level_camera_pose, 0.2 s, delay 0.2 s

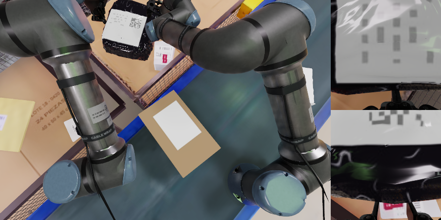R -59 802 671, -32 94 6, 21 1 98, 40. L -354 776 735, 14 99 -3, -20 0 -98, 0. Camera 1147, -2 96 28, 100 2 0
R485701418468594506521501598040 L411694434514599497480500402000

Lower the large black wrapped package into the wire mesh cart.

R480707421467594507521500598039 L410702436514599497479499402000
